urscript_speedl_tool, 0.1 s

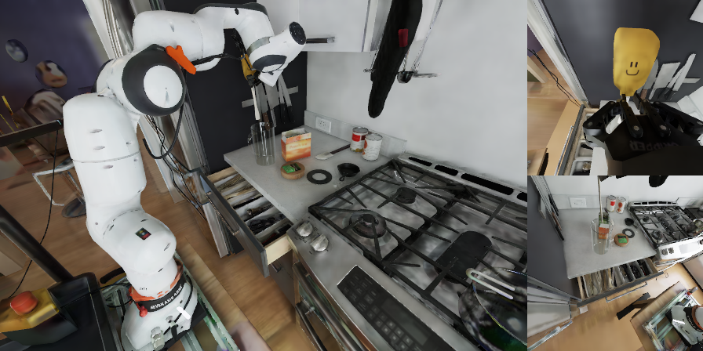R -61 197 1001, -47 51 72, 83 -2 56, 24. Camera 593, -6 57 82, 100 10 0

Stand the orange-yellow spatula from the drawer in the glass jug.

speedl(in_tool([-0.006, 0.004, 0.002, 0.02, 0.01, 0.03]), a=5)
rq_move(254)
